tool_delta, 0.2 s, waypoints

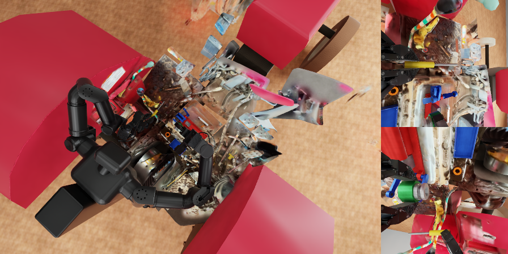R -78 1344 217, -42 75 51, -64 -64 43, 48. L -262 1326 275, 44 73 52, 76 0 -65, 16. Camera 1586, 0 99 15, 100 0 0

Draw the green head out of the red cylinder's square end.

R528476505499499503488 L500500501500500500484
